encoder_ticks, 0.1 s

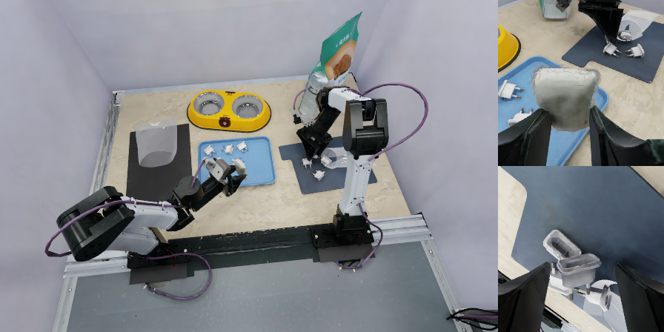R joints -1 122 88 -70 -21 -41, 314 -275 30, -22 37 -90, 54 -73 -43, 66. L joints -55 76 11 65 -1 0, 212 17 138, 60 -80 -2, -80 -60 0, 34. Camera -190 12 889, 49 -3 -87, -10 -99 -2
2034,3438,3049,1253,1805,1584,66,1427,2915,2168,2788,2034,2052,34

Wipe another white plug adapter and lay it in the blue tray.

2034,3440,3045,1254,1805,1584,66,1428,2915,2174,2784,2029,2052,0
